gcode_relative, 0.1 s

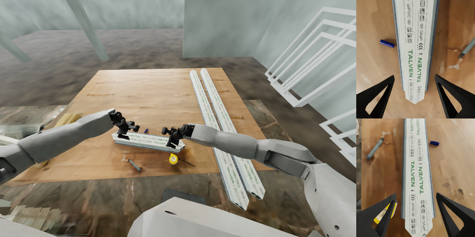R 445 209 98, -2 61 -79, 100 2 -1, 89. L 432 506 101, 1 -9 -100, -100 -6 0, 89. Base. Head 12 53. Camera 148 72 774, 59 13 -79, 21 -98 0

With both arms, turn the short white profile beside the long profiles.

T1 G91 G1 X2.5 Y8.2 Z7.2 A0.8 B-0.5 C0.5 S89.4
T2 G91 G1 X-0.3 Y-0.6 Z-1.5 A-0.1 B0.2 C0.0 S89.4
